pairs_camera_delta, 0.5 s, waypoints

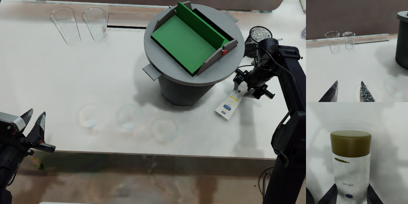R 327 -41 858, -14 34 93, 77 62 -11, 37. L -297 32 589, 23 -78 58, 97 23 -7, 32. Camera 793, 2 -44 -90

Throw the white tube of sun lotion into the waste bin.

R: position x=+29 y=+10 z=-125 rotation rx=+10.3 ry=-3.2 rz=+10.3 grip=-15 | L: position x=+0 y=+0 z=+0 rotation rx=+0.1 ry=+0.0 rz=+0.1 grip=+1
